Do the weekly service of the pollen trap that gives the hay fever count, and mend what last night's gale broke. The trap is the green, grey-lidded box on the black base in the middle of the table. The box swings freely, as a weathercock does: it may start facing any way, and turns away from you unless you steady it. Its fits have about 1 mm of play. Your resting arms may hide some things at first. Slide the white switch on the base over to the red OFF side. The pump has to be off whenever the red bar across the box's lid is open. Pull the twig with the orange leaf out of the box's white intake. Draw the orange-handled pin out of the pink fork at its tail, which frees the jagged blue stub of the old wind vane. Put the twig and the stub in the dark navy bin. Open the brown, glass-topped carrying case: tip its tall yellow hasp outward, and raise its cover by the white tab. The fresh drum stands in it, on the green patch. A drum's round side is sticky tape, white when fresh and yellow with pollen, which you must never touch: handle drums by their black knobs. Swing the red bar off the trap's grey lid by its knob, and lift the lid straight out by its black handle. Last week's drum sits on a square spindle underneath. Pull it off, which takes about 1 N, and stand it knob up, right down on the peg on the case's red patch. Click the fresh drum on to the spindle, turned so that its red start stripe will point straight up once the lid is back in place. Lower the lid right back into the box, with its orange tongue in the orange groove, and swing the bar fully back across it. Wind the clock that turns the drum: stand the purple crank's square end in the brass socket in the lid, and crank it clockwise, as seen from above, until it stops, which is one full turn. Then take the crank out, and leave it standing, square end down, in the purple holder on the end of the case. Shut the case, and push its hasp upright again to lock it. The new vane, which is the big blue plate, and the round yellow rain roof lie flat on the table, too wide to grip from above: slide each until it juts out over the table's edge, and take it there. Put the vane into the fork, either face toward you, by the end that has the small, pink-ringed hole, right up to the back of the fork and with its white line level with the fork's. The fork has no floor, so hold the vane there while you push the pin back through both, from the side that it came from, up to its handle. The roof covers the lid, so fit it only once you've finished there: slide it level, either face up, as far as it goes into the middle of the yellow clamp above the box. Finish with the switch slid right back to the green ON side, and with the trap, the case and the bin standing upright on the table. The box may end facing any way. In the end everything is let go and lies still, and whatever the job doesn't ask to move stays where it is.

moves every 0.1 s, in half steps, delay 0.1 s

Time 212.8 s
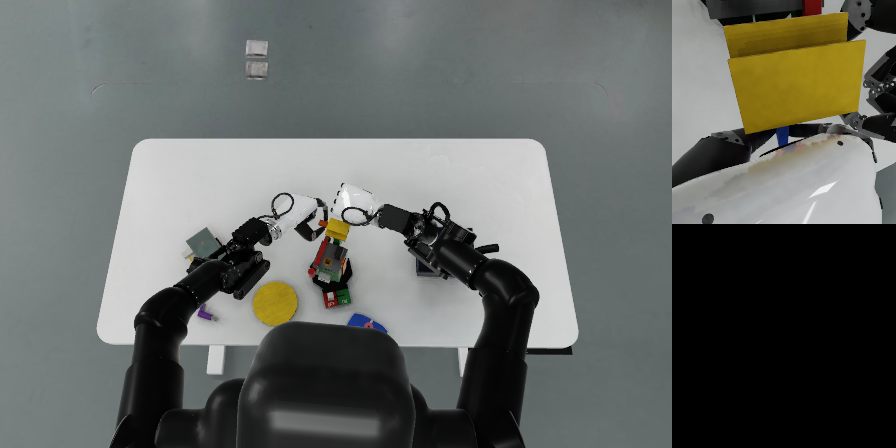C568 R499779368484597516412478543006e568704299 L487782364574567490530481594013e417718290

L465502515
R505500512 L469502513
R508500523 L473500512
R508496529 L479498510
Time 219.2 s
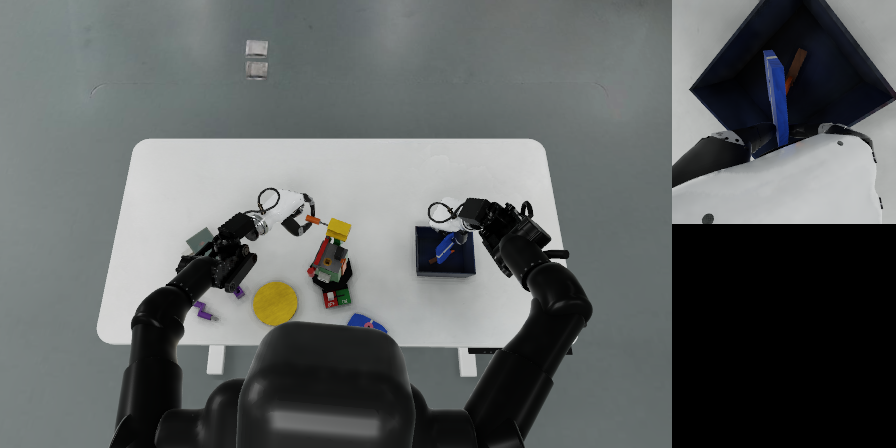C568 R563788357518596480432527568006e584691293 L479782367574567490529482594013e416718290

R498508504
R498506504
R500506504
R500506506
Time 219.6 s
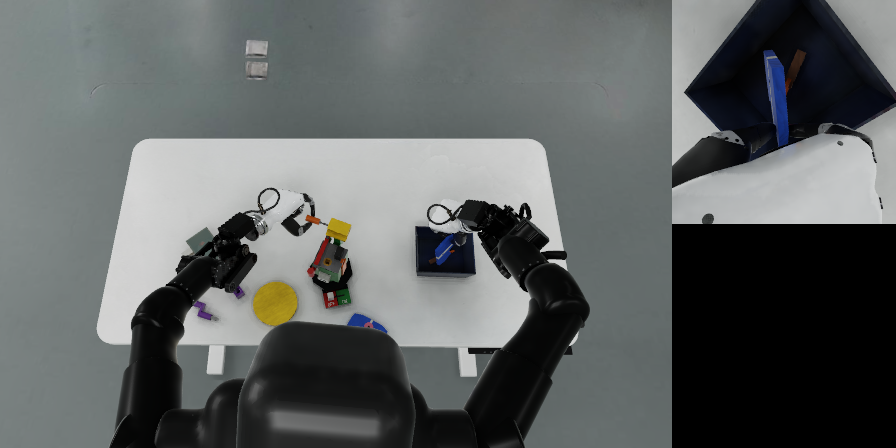C568 R563790357518596480432527568006e583693293 L479782367574567490529482594013e416718290

R498504504
R498504504
R498504504
R498504504
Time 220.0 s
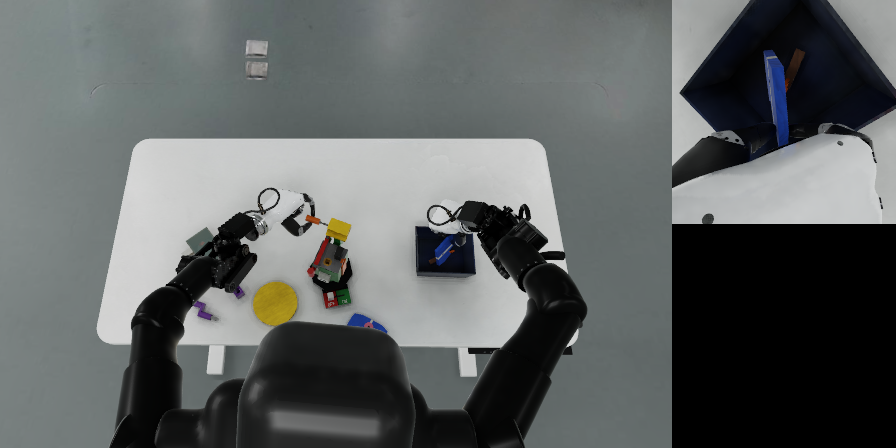C568 R564791357518596480432527568006e583694293 L479782367574567490529482594013e416718290

R498504504
R498504504
R498506500
R498510498
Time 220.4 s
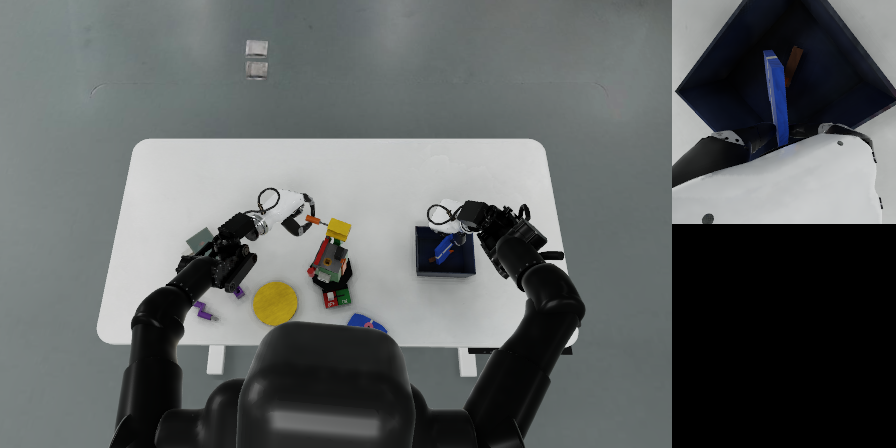C568 R564791358518597481432526568006e582694294 L479782367574567490529482594013e416718290

R500512496
R500506502
R500500506
R498498504
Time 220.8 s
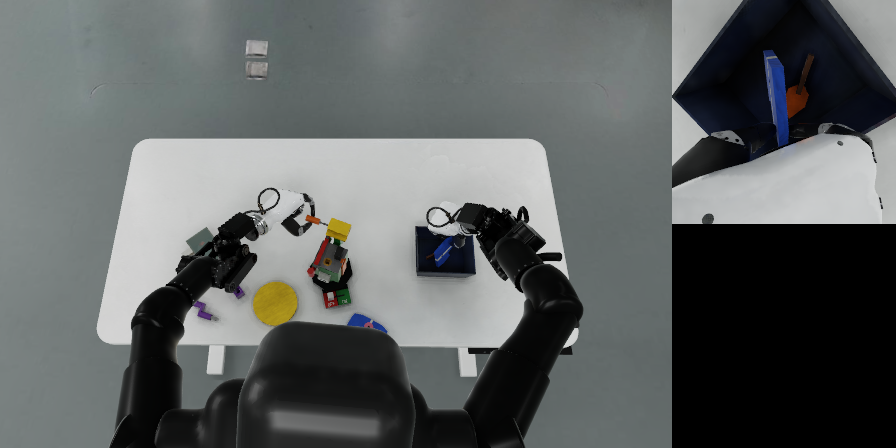C568 R564793357518596480432527568006e582695294 L479782367574567490529482594013e416718290

R498498504
R498498504
R498498504
R498498504
R498498504
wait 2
R500498502500500500540
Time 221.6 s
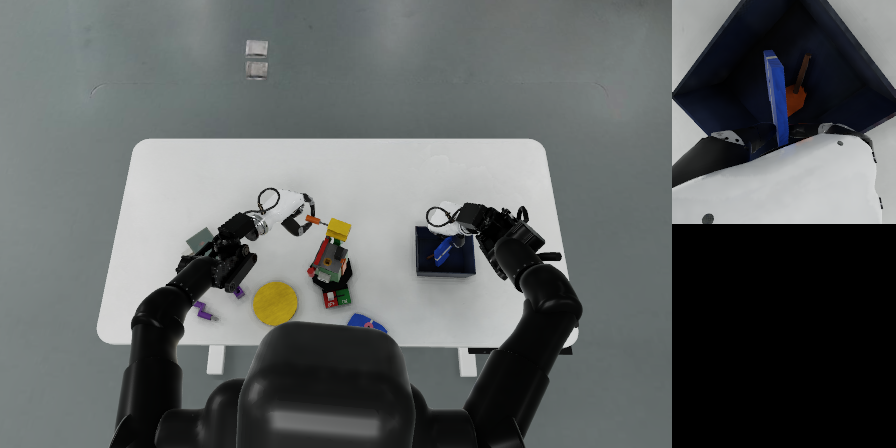C568 R563793357518596481432527568006e582695294 L479782367574567490529482594013e416718290

R500498502500500500540
R498500500500500500524
R498500500500500500508
R498500500500500500505
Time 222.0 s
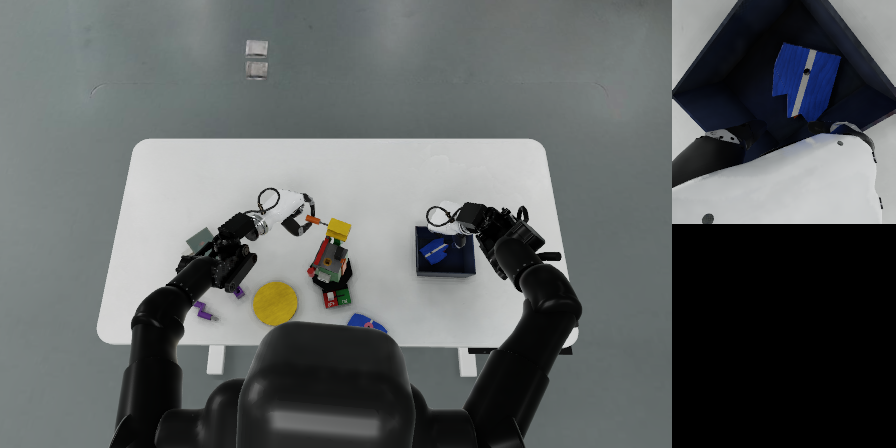C568 R564793357518596481432526568036e582695294 L479782367574567490529482594013e416718290

hold
hold
hold
hold
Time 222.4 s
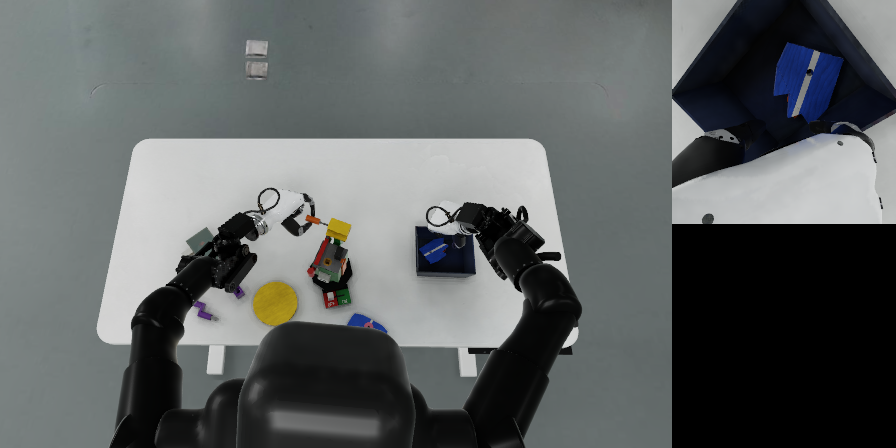C568 R563793357518596481432526568037e582695294 L479782367574567490529482594013e416718290

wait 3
R500466500
R500432500
R497442492495510506505
R490470479489518513505
R485492465483522515500
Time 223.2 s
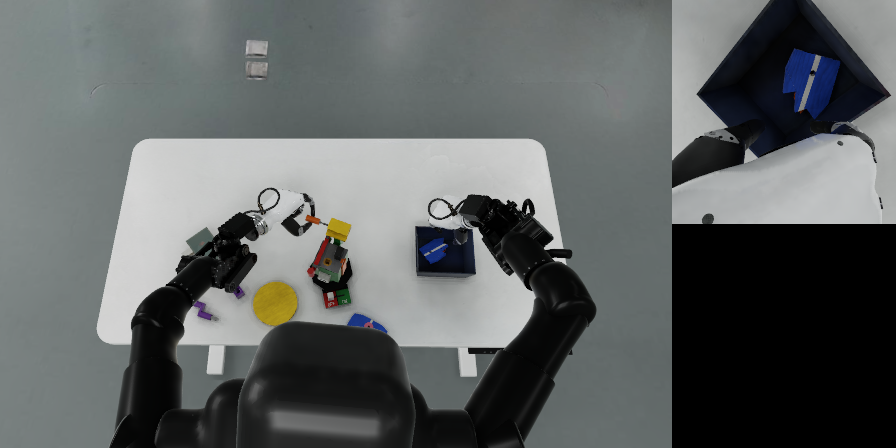C568 R562784356514596477435527571039e585690292 L479782367574567490529482594013e416718290

R483500459481526518500
R482504457481528518500
R484504455481528516500
R482500455479528516500
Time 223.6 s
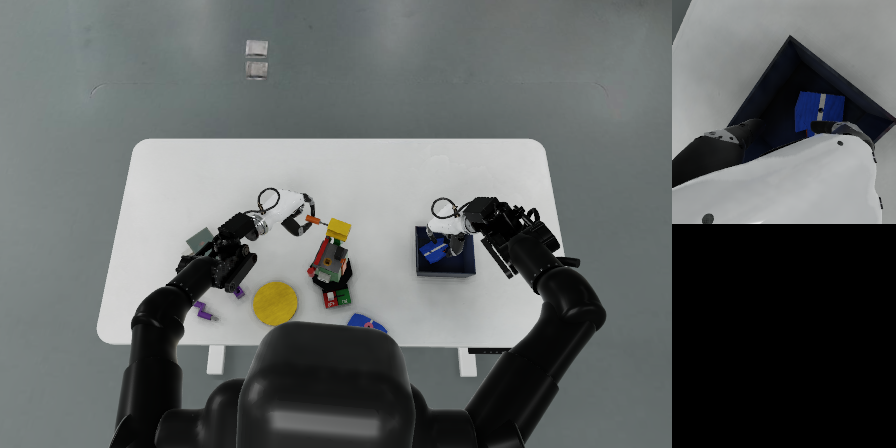C568 R557784347496593463446529579039e588689290 L479782367574567490529482594013e416718290

R482500455479528516500
R484498455481528516500
R486498451479528516500
R486496451479528516500
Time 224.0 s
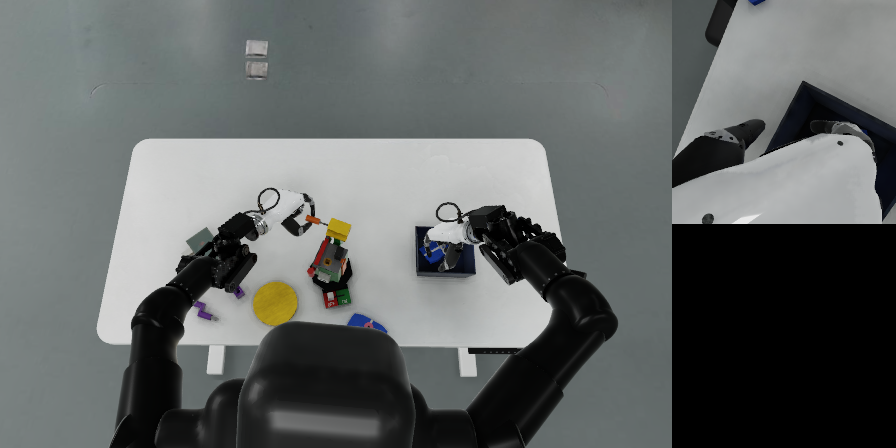C568 R552783338476585453459535584039e591690286 L479782367574567490529482594013e416718290

R484494453479528514500
R484494453479528514500
R486492453479528514500
R486492449479530514500
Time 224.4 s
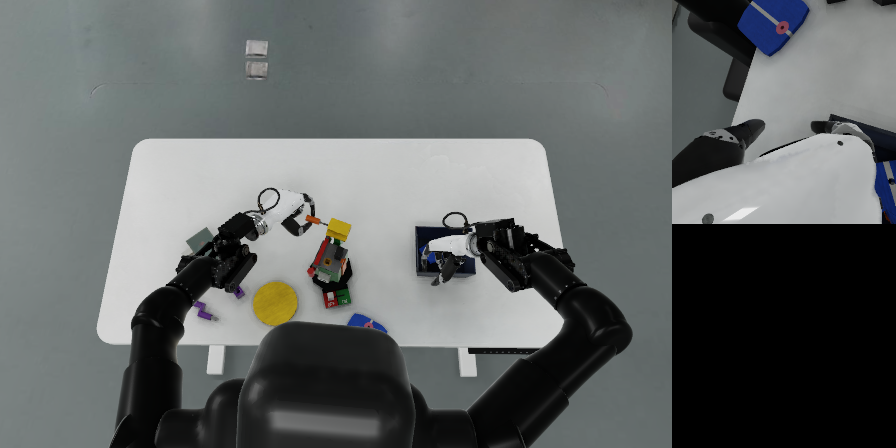C568 R548781328456573447472545585039e595690282 L479782367574567490529482594013e416718290

R486492451479530512500
R486492451477528512496
R484492451477528514500
R486492451479528512500
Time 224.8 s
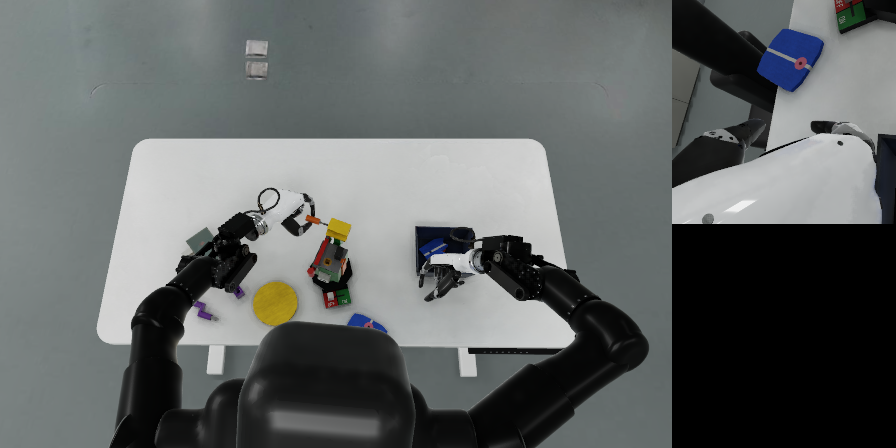C568 R544779319438559448485556581039e600689277 L479782367574567490529482594013e416718290

R486494451479528512500
R486496453477528512500
R486498453475528510500
R486500453477528510500
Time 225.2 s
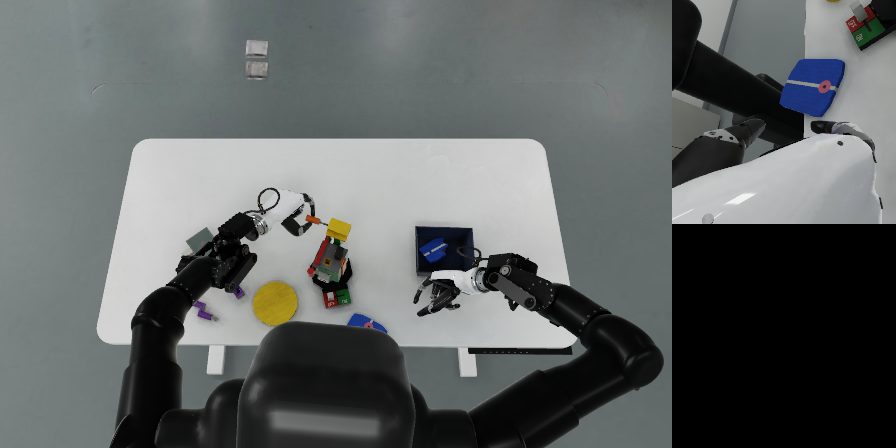C568 R539777309423544454495568573039e603688271 L479782367574567490529482594013e416718290

R486502453477528510500
R486506455475528510500
R484508457477528512500
R485514459477528510500
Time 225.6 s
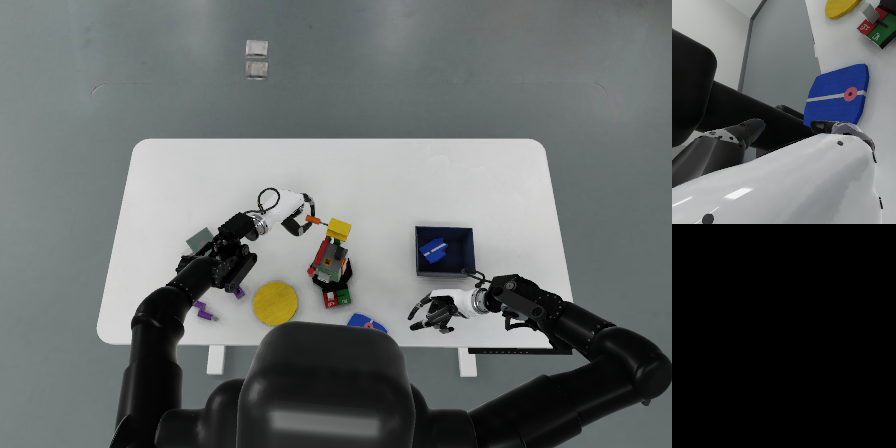C568 R535777301411530465503580561039e605689268 L479782367574567490529482594013e416718290

R485516459475530510500
R483522461475528510500
R483526463475528510500
R481532467475528512500
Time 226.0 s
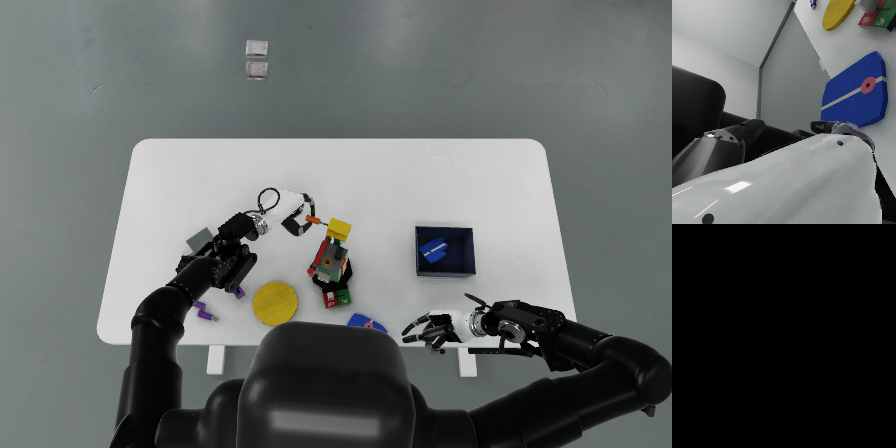C568 R531780294403518481507589545039e606691266 L479782367574567490529482594013e416718290

R481536467475528512500
R484544471475526510500
R482548473475526510500
R480554476475528510500
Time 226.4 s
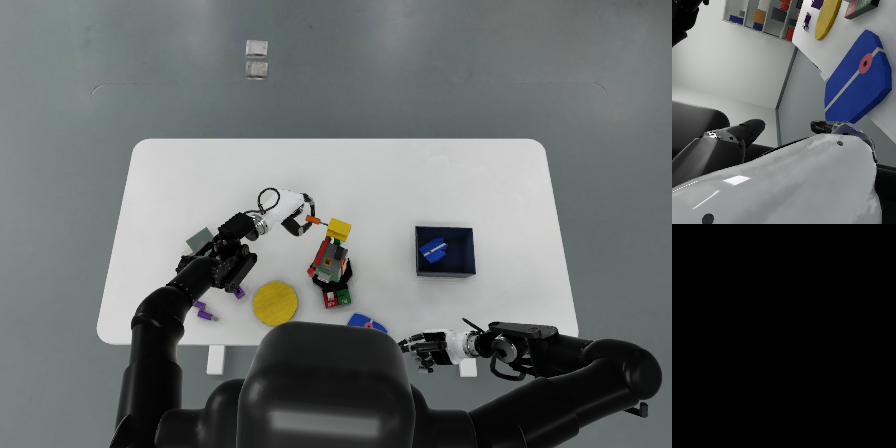C568 R527787289400507500506596527039e605698267 L479782367574567490529482594013e416718290

R482556477475526510500
R491538483482514505500
R491532487488510503500
R491534491488514505500
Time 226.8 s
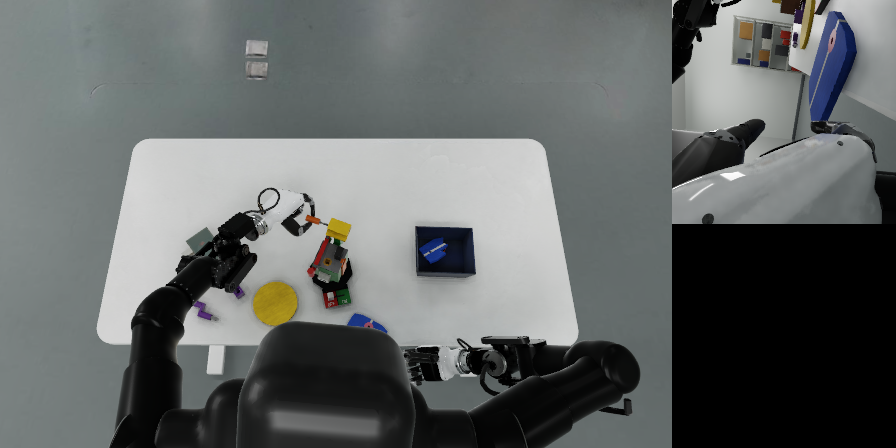C568 R524796286401502514504599512039e603707268 L479782367574567490529482594013e416718290

R491534491488514505500
R493524493490510503500
R494518495492506503500
R496518496494506502500
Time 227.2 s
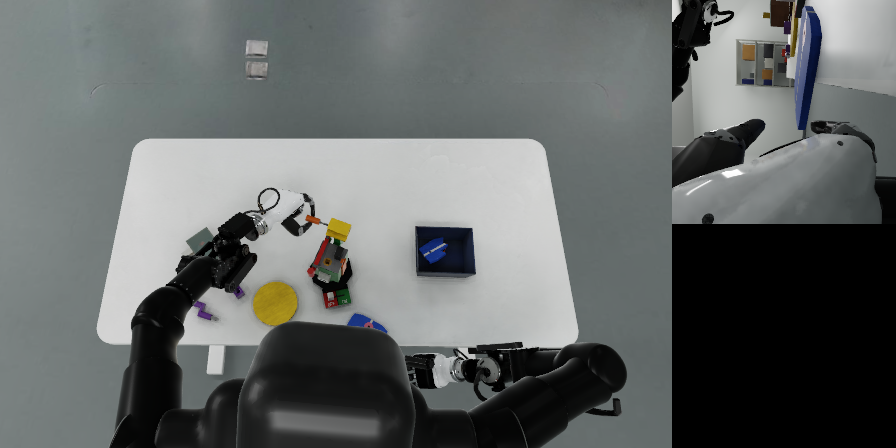C568 R522801284403500523501600504039e601712268 L479782367574567490529482594013e416718290

R498518496496506502500
R498516496496506502500
R498514498494506500500
R498514498494506500500
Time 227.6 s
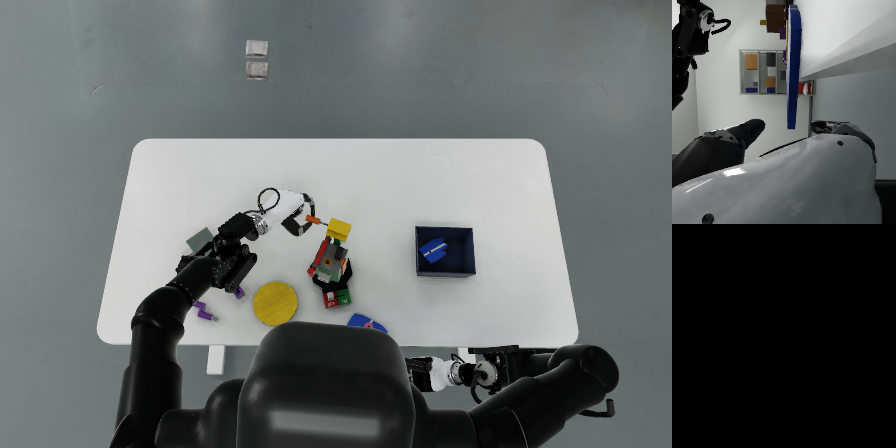C568 R521804284404499527499600500039e599715268 L479782367574567490529482594013e416718290

R498512498
R500508498
hold
hold
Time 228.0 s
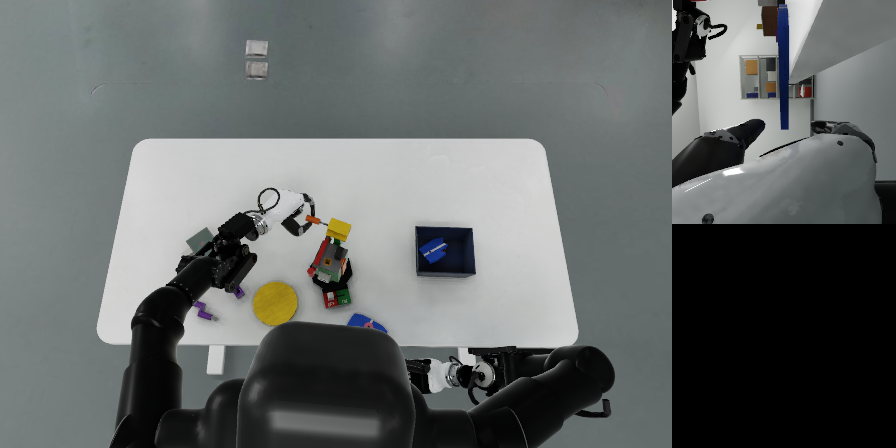C568 R521806284404499528499600498039e599717268 L479782367574567490529482594013e416718290

hold
R486502505500502500494
R473500508500500502494
R466498507
R480498506
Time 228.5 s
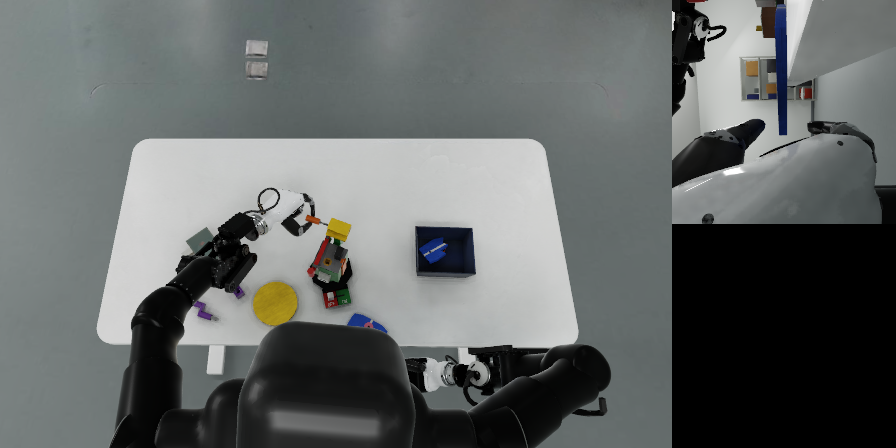C568 R518806285404499529498600498035e598718269 L479782367574567490529482594013e416718290

R484498503
R484500503
R482498503
R488498503
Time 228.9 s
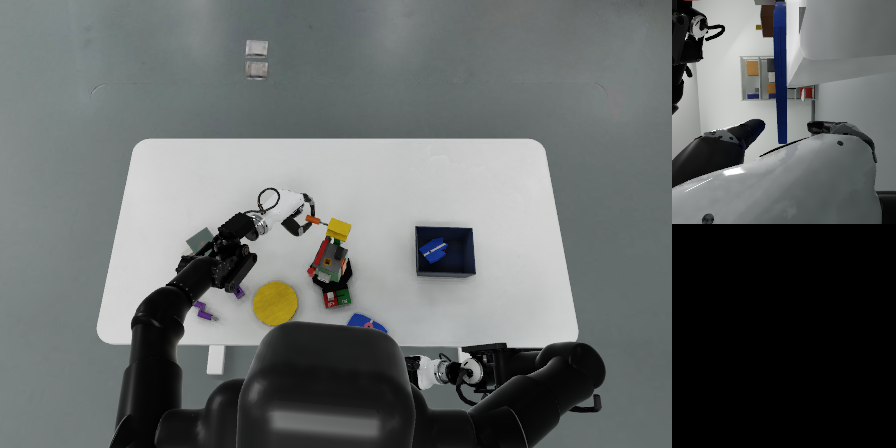C568 R514806286404499529498600498035e596719270 L479782367574567490529482594013e416718290

R490498503
R488500503
R484498503
R488498503
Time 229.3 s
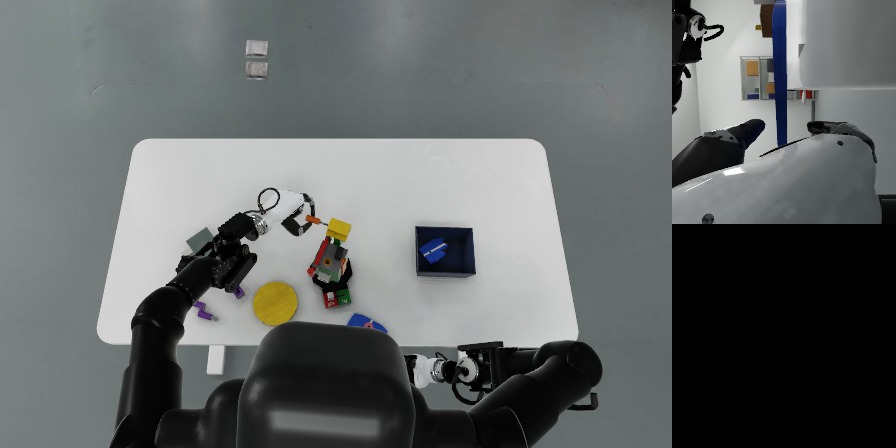C568 R512806286404499529498600498035e596720271 L479782367574567490529482594013e416718290

R494498502500500500467
R498500500500500498467
hold
hold
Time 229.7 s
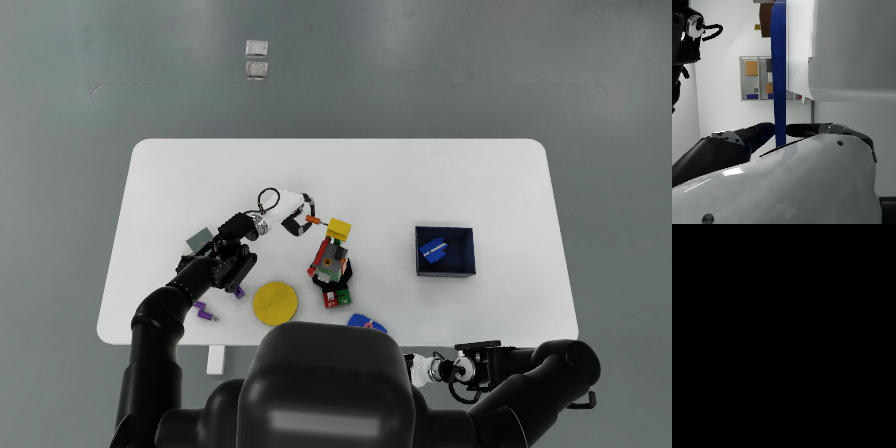C568 R511806286404499529499600498007e595720271 L479782367574567490529482594013e416718290

hold
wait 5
R504480498
R507462493
R517458493508492499498
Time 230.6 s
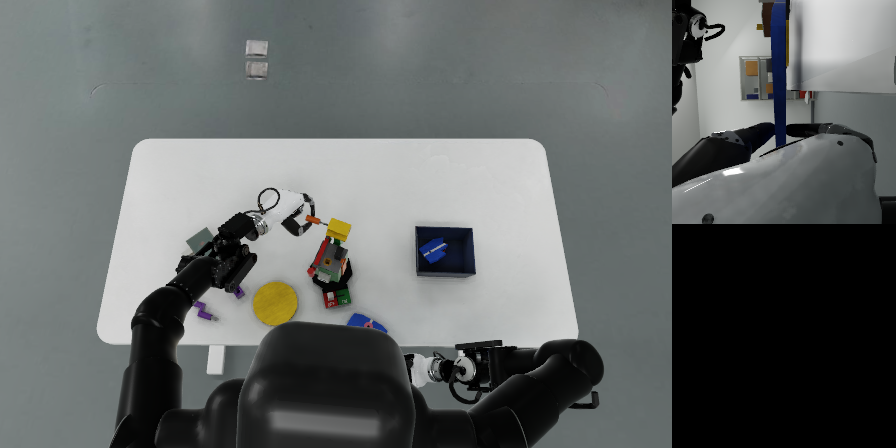C568 R511803286404499529499600498007e596718271 L479782367574567490529482594013e416718290

R523462492516486497498
R530468500524482494498
R532472501527478492498
R531476507529478492498
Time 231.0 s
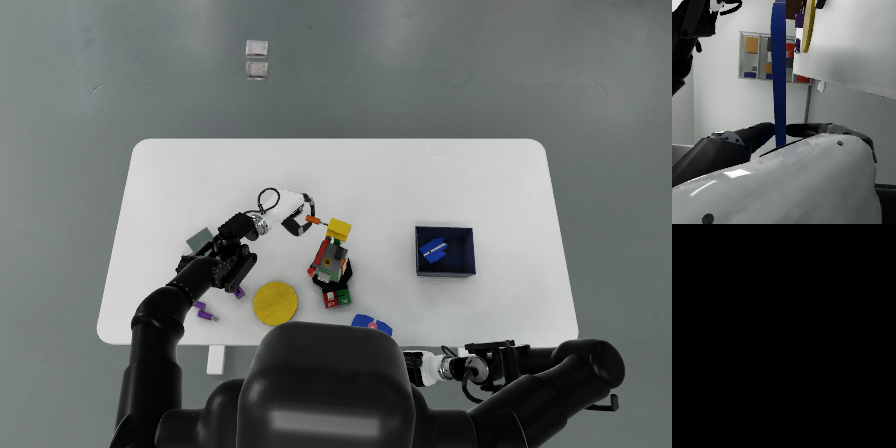C568 R516796284401499517501599511007e601711270 L479782367574567490529482594013e416718290

R527476512530478494498
R523478514529476492498
R520478518529476492498
R516480523529478492498
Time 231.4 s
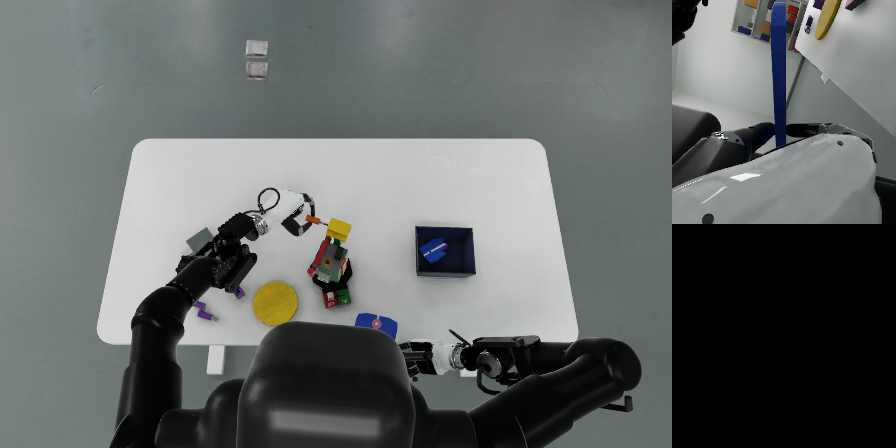C568 R521791286400503499503594533007e603704269 L479782367574567490529482594013e416718290

R514480525529478492498
R510482527529478492498
R511482531529478492498
R507482534529476492498
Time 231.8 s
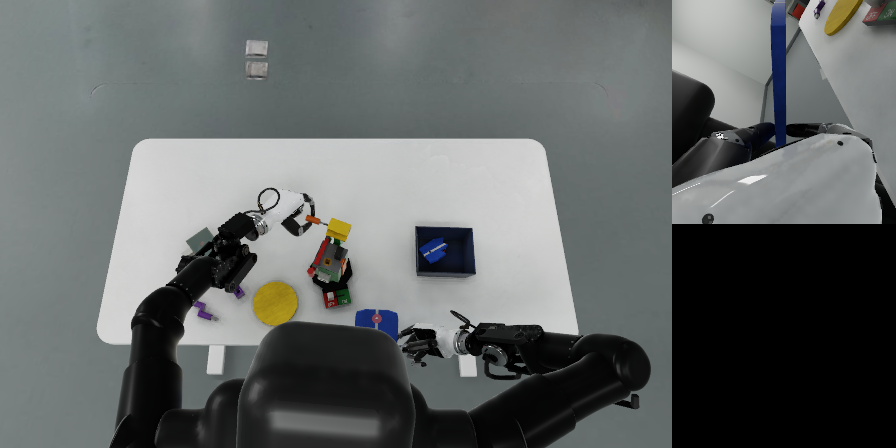C568 R523788291402511484501585552006e603699270 L479782367574567490529482594013e416718290

R505482536531476491498
R505484538531478489498
R505484540529478490499
R503484538529476492499
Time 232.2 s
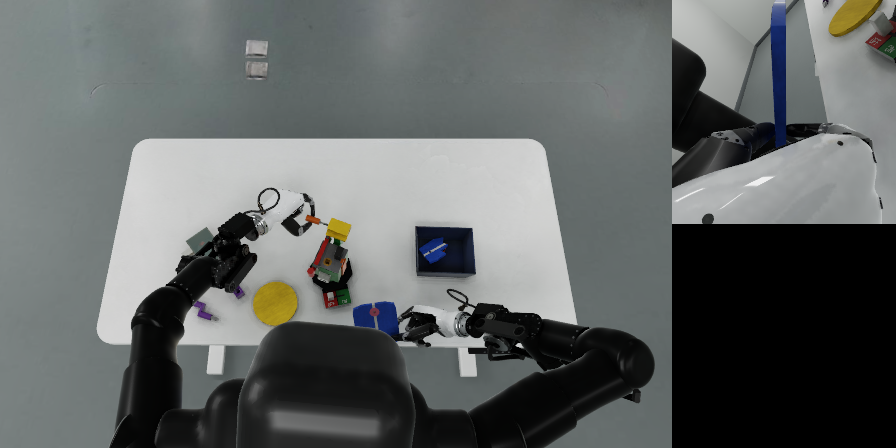C568 R525785297407523471496572569006e603696271 L479782367574567490529482594013e416718290

R503486542529476490499
R501486542529478490499
R499486542529478490499
R499486542529478490499
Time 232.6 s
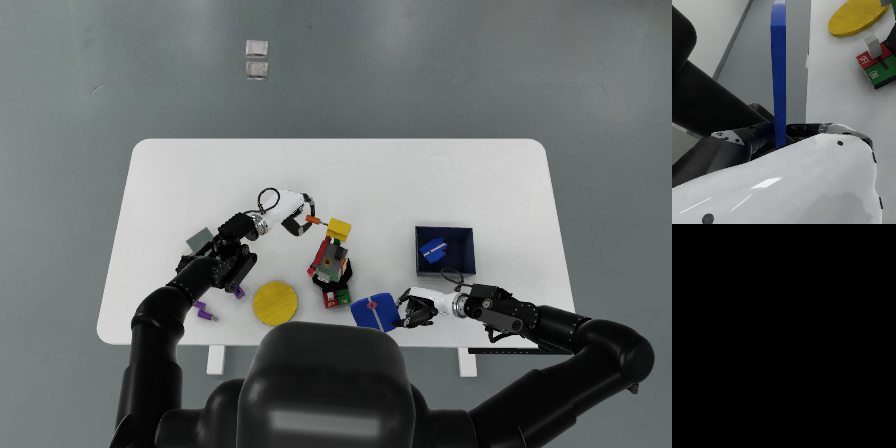C568 R525782305416537462488557581006e602693273 L479782367574567490529482594013e416718290

R500486544531476489499
R499486542529476490499
R499486542529478490499
R497486542529478490499
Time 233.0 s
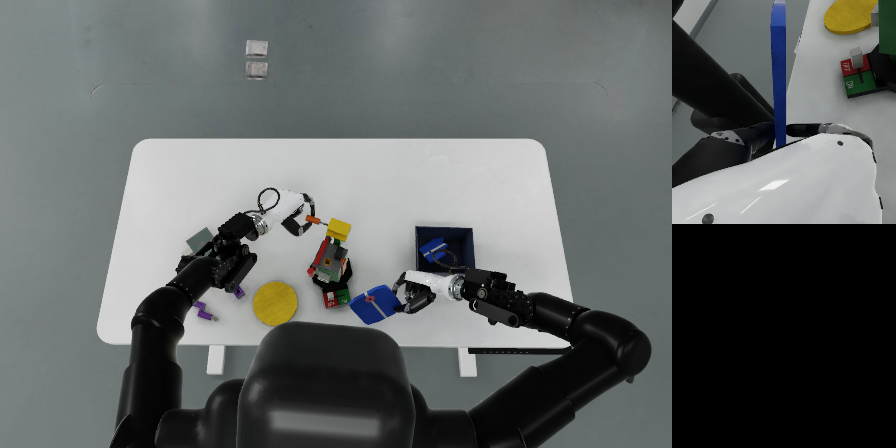C568 R526780313426553458477540589006e600691276 L479782367574567490529482594013e416718290

R498486544529478488499
R498486544529476488499
R498486544529476488499
R500486544529478488499
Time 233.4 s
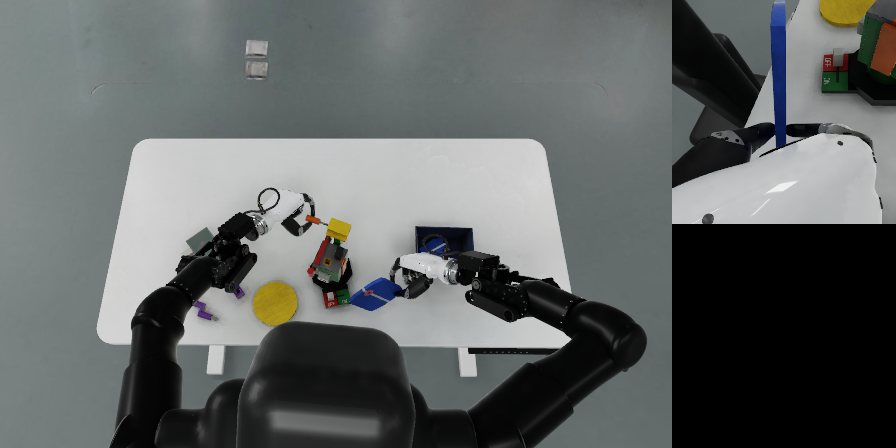C568 R526777321439568459465523591006e598689279 L479782367574567490529482594013e416718290

R497484542529478488499
R497486542529478486499
R498486544529478486499
R498488544527478486499
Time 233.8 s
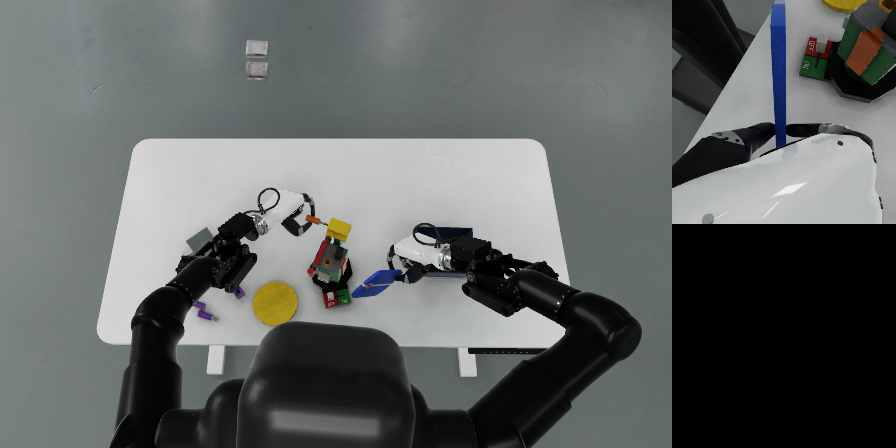C568 R526774330453582466452509587006e596687282 L479782367574567490529482594013e416718290

R498488544527478484499
R498488544529478484499
R498488546529478484499
R498490548527480482499
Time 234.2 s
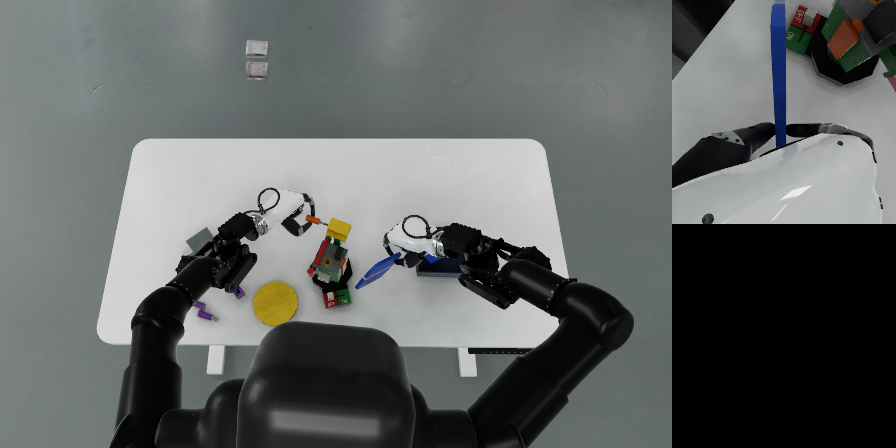C568 R526772339468592478438498579006e593685285 L479782367574567490529482594013e416718290

R494490549527480482499
R492492551527480482499
R490492553527480482499
R489492557527480482499
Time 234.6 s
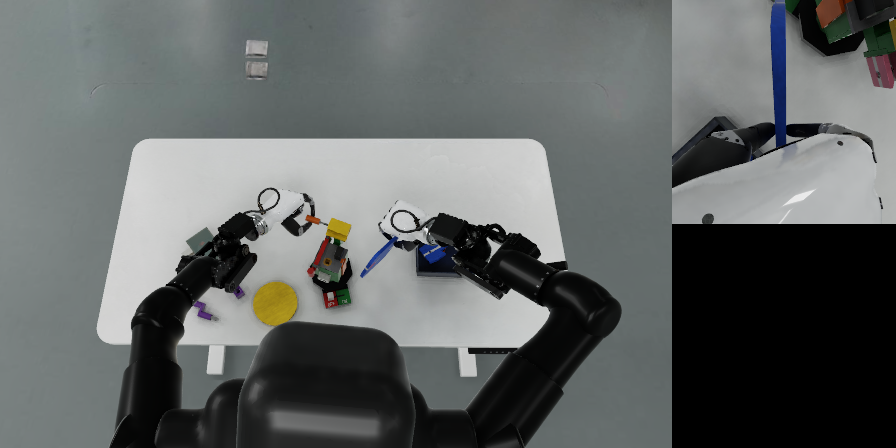C568 R525770349483598493427493567006e588684289 L479782367574567490529482594013e416718290

R487494559526480480499
R483496564526480480499
R480496568526480480499
R478500568524482480499
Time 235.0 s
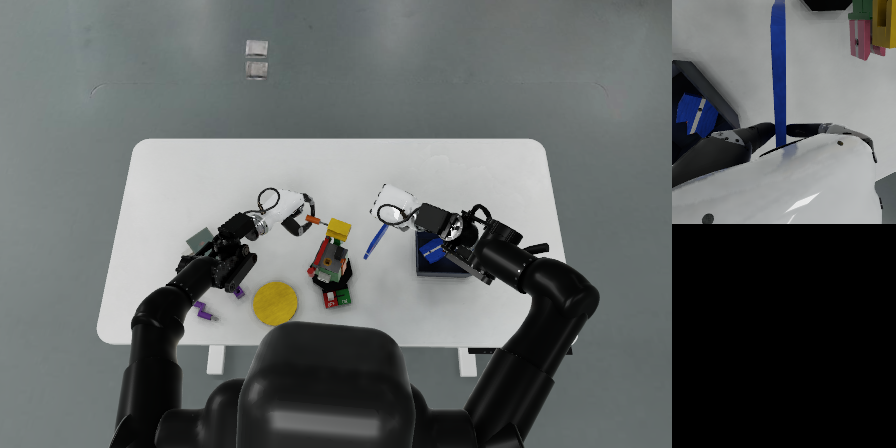C568 R523769362498599511417492555006e581684294 L479782367574567490529482594013e416718290

R475502566522482480499
R480504548515488487499
R478506546513490487499
R478508554515488485499
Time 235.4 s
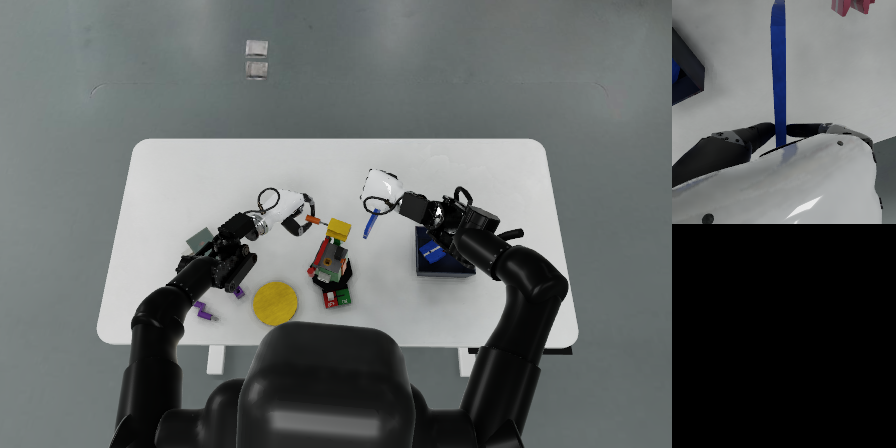C568 R519769375508596526411495545006e571686299 L479782367574567490529482594013e416718290

R474506552515488485499
R484508529507494491499
R477508518504496496499
R475508518504498496499
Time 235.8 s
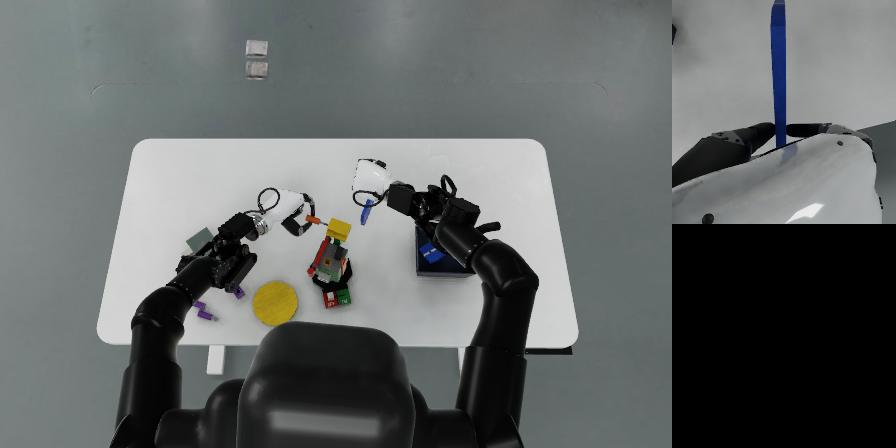C568 R516769384513593534408499539006e563690302 L479782367574567490529482594013e416718290

R473506516504496496499
R483506511
R485506507
R484506503
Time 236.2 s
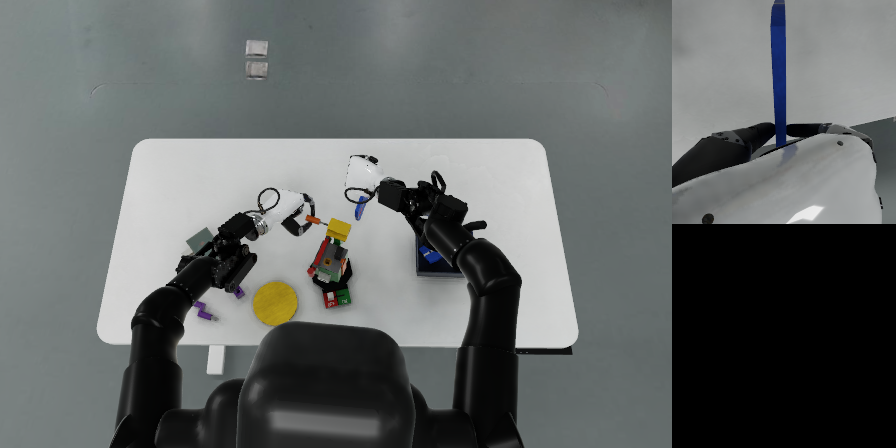C568 R512770387515592537407500537006e558693303 L479782367574567490529482594013e416718290

R482504501
R484504501
R484504501
R486504501
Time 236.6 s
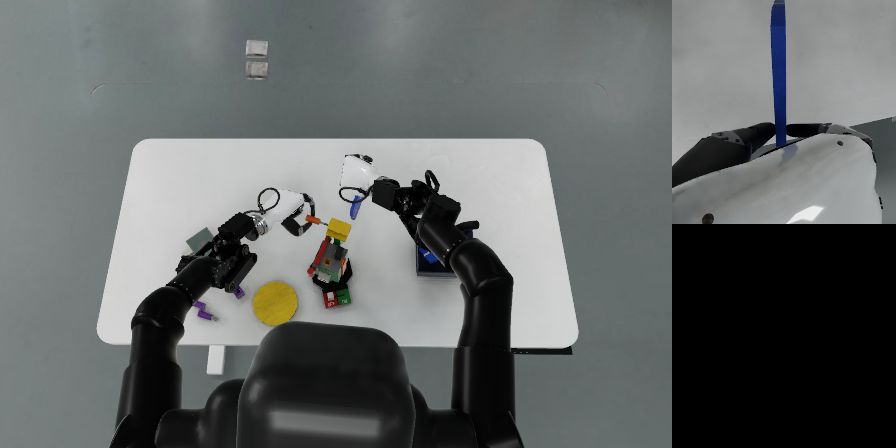C568 R509770388515592537407500537006e555694304 L479782367574567490529482594013e416718290

R490504501
R496504500
hold
hold
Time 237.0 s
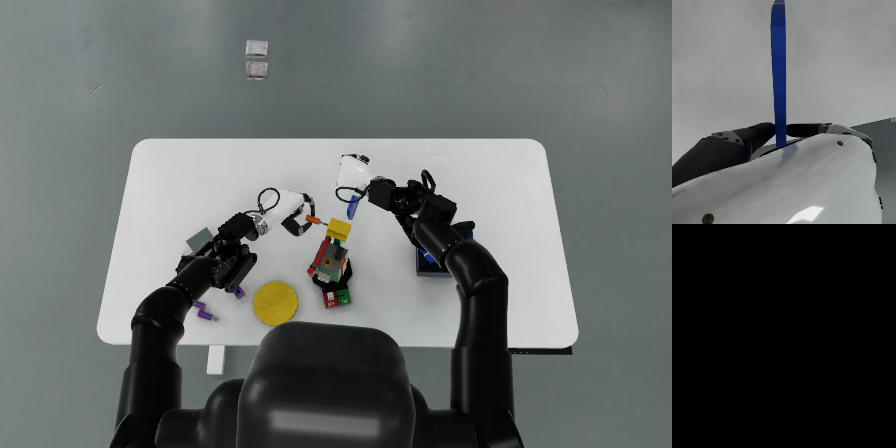C568 R507771388515592537407500537006e554695304 L479782367574567490529482594013e416718290

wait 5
R495504486496502502499
R492510475490502505499
R492508475488500505499
R494506480490500505499
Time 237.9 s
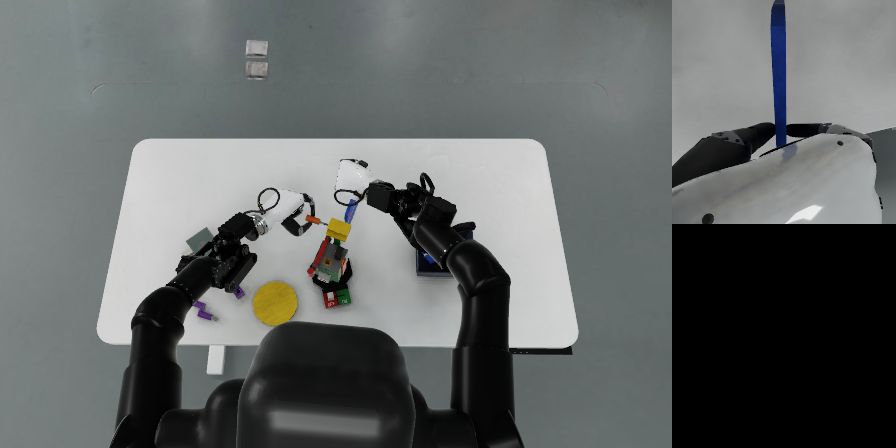C568 R506773384513594532407500538006e554694304 L479782367574567490529482594013e416718290

R492504481490500505499
R492506479490500503499
R497504488
R497502488496500502499
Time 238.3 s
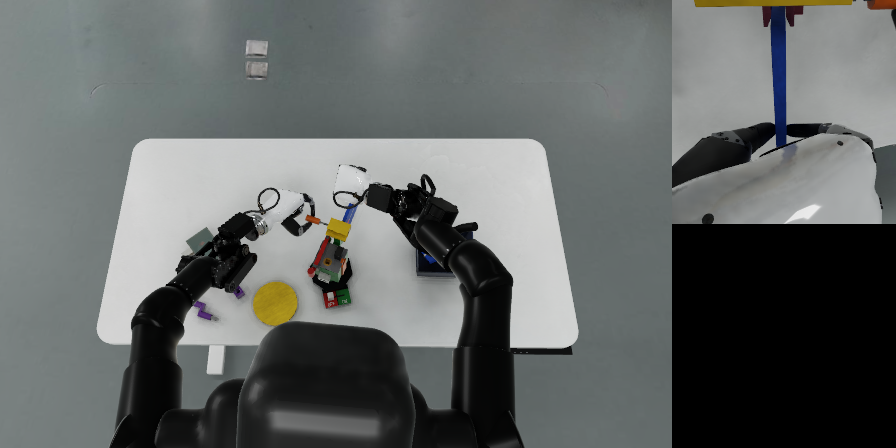C568 R504774380510596525408500538006e555694304 L479782367574567490529482594013e416718290

R495500486494500502499
R495500488494500502499
R497500492496500502499
R497502490496500500499
